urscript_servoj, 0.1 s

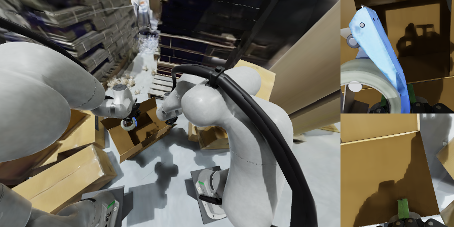R joints 30 40 -11 -122 8 145 -12, 460 -165 375, -23 -13 -96, 45 -89 2, 0. L joints -24 24 7 -132 -7 156 -37, 498 155 465, -1 0 -100, 45 -89 0, 28. Camera 78 -4 1163, 54 -17 -82, -17 -98 9
servoj([0.5304, 0.6914, -0.1934, -2.1300, 0.1477, 2.5375, -0.2085]) # right
rq_move(255) # right
servoj([-0.4182, 0.4201, 0.1154, -2.3057, -0.1137, 2.7162, -0.6519]) # left
rq_move(173) # left

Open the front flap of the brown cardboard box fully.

servoj([0.5280, 0.7021, -0.1899, -2.1515, 0.1505, 2.5502, -0.2141]) # right
servoj([-0.4192, 0.4209, 0.1170, -2.3020, -0.1124, 2.7118, -0.6523]) # left
rq_move(254) # left
